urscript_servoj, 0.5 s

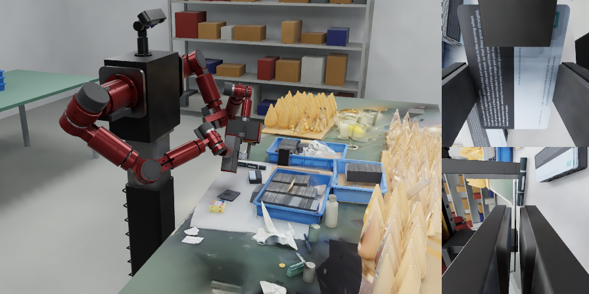R joints 139 -107 39 61 72 -54 -137, 374 89 151, -3 90 -43, 1 -43 -90, 5. L joints -116 -96 140 -109 -32 105 21, 374 128 144, 2 -44 -90, -100 -4 0, 53. Camera 945 -1676 869, -32 88 -34, 94 34 0
servoj([2.4268, -1.8630, 0.6848, 1.0569, 1.2527, -0.9399, -2.3994]) # right
rq_move(238) # right
servoj([-2.0193, -1.6737, 2.4403, -1.9100, -0.5573, 1.8359, 0.3678]) # left
rq_move(82) # left

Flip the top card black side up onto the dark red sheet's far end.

servoj([2.4284, -1.8672, 0.6896, 1.0530, 1.2468, -0.9488, -2.2988]) # right
rq_move(255) # right
rq_move(0) # left
